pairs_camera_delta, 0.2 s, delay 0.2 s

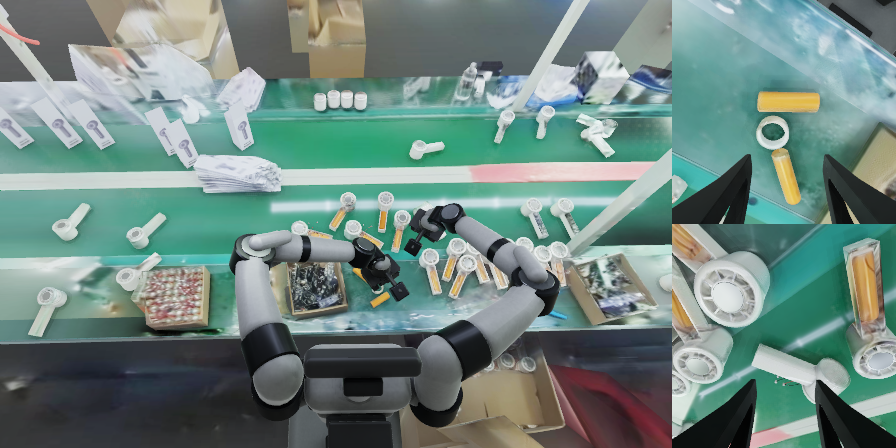R 296 29 1209, 15 32 94, -81 -51 30, 39. L 138 186 1143, 9 60 79, -84 47 -26, 47. Camera 1196, 1 -51 -86

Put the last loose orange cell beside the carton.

R: rotation rx=+0.0 ry=-0.1 rz=+0.0 grip=+2 | L: position x=-85 y=-49 z=+25 rotation rx=+0.8 ry=+0.8 rz=-9.4 grip=+1
